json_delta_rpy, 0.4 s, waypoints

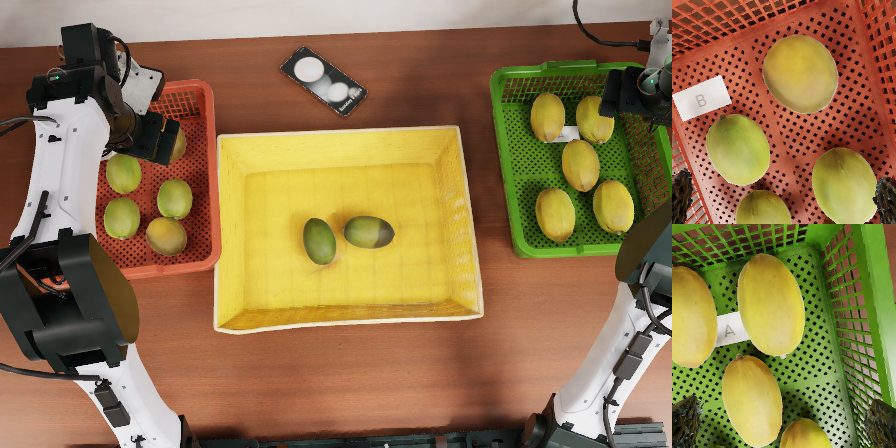R 482 -441 144, 28 -7 -96, -25 -97 0, 81. L 473 319 138, 30 7 -95, -25 -96 -15, 86. Camera 41 24 898, 35 0 -94, -4 -100 -1

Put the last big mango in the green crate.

{"right": {"position": {"x": 0.4, "y": 0.6, "z": -5.2}, "rotation": {"roll": 0.7, "pitch": 0.6, "yaw": 0.0}, "grip": 0.92}, "left": {"position": {"x": 0.4, "y": 0.1, "z": 1.2}, "rotation": {"roll": -0.1, "pitch": 0.0, "yaw": -0.1}}}
